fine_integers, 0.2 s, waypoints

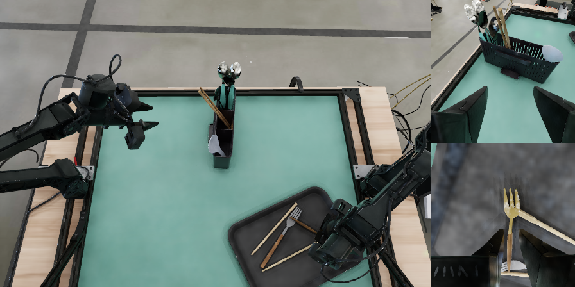R -138 -285 35, 10 14 -99, -83 56 0, 17. L 156 206 221, 30 -75 -58, -93 -38 1, 50. Camera -298 21 1016, 42 0 -91, 0 -100 -1
-13792,-28461,3511,-14028,26363,1225,1684,15623,20595,22122,20059,-13428,10239,4988

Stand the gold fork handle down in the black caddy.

-13591,-28262,1911,-14072,26369,1234,1729,15628,20603,22110,20081,-13472,10246,5020
